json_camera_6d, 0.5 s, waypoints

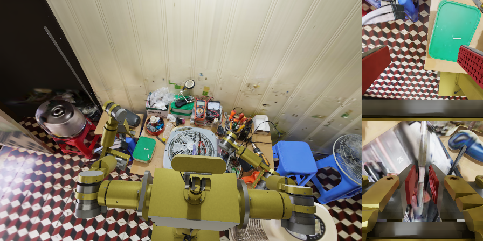R 357 208 1462, 18 35 92, 78 52 -35, 19. L -359 111 1274, 0 52 85, 100 5 -3, 83. Camera 1352, 0 -55 -83
{"right": {"position": [0.357, 0.208, 1.462], "rotation": [0.604, -0.778, 0.172, 0.776, 0.524, -0.352], "gripper": 0.019}, "left": {"position": [-0.359, 0.111, 1.274], "rotation": [0.061, -0.852, 0.520, 0.998, 0.052, -0.033], "gripper": 0.083}}

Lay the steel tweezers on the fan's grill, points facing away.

{"right": {"position": [0.358, 0.209, 1.466], "rotation": [0.603, -0.779, 0.173, 0.777, 0.524, -0.349], "gripper": 0.020}, "left": {"position": [-0.359, 0.111, 1.274], "rotation": [0.060, -0.852, 0.520, 0.998, 0.051, -0.032], "gripper": 0.083}}
